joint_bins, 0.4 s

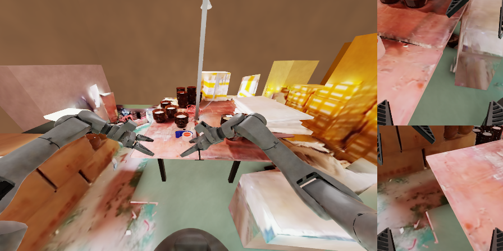R joints -19 -36 -28 -123 19 -71 48, 529 32 194, 29 68 -67, 92 -39 0, 119. L joints 26 65 15 -91 -26 24 -78, 540 246 194, 22 -71 -67, -96 -30 0, 119. Base. Camera 42 23 644, 86 0 -51, 0 -100 0

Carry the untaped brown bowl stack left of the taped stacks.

128 128 128 128 128 128 128 253 128 128 128 128 128 128 128 252 144 131 127
